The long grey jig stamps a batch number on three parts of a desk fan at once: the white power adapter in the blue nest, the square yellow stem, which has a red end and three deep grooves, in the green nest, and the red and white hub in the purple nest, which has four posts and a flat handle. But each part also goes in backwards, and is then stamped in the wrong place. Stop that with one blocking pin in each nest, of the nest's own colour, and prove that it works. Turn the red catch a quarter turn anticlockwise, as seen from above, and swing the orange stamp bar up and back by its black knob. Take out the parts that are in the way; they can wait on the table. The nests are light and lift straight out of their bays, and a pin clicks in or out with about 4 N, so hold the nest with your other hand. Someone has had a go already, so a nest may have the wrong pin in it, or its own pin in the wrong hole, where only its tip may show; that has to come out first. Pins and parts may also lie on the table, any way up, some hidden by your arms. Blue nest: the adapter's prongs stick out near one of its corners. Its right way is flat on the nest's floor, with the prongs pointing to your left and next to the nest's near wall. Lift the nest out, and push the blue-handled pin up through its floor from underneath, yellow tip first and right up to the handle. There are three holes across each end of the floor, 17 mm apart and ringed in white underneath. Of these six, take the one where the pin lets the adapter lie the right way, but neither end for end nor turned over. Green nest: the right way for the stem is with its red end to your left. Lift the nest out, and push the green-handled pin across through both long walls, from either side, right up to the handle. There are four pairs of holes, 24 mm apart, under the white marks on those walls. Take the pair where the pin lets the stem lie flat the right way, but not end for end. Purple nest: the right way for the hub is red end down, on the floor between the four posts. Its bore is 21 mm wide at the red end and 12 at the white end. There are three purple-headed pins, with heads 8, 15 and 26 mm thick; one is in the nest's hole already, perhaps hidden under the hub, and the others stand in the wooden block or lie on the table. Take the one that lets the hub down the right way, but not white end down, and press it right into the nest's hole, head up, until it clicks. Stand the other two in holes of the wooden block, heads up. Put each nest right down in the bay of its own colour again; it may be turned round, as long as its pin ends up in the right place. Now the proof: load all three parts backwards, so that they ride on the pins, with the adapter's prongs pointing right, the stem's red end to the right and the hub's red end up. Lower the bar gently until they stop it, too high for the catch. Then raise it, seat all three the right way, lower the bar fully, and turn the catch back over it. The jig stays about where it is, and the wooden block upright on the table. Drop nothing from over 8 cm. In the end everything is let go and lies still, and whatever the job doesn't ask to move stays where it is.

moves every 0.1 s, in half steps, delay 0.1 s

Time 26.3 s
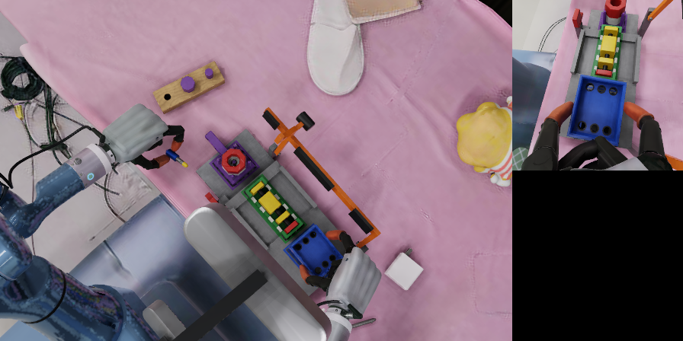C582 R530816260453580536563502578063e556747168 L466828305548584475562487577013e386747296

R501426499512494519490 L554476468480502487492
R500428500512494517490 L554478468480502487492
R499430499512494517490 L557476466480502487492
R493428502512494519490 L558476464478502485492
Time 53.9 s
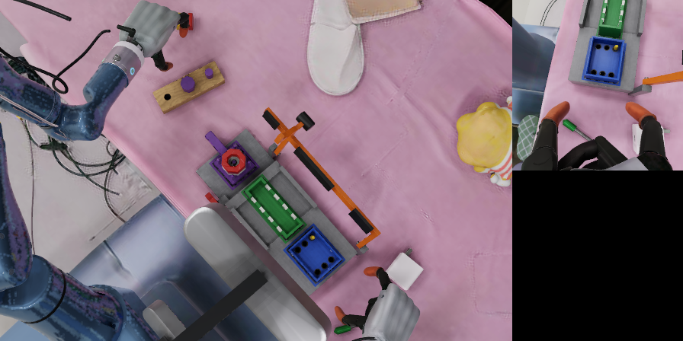C582 R546818243463589527562502578073e559735158 L467826354523597490541499591054e410728316

L531486444500514500500
L532488439500516500500
L531488441500516500500
L529492440500516500500
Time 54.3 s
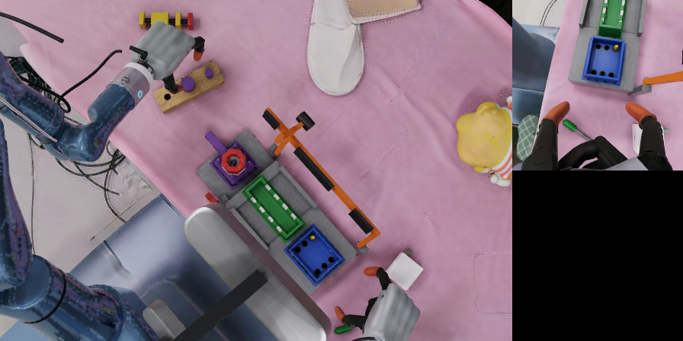C582 R546818243463589527562502578073e559735158 L473823342522597488550499587054e411729316

L532492437500516500500
L530494438499514501500
L532492439500514500500
L533494435500516500500
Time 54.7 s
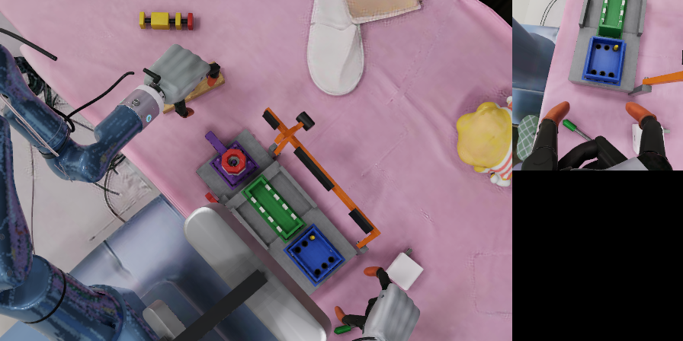C582 R546818243463589527562502578073e559735158 L479822330521597486559499581054e414730316

L532496437499516499500
L532496439499516499500
L529496440499516501500
L529498442499516501500
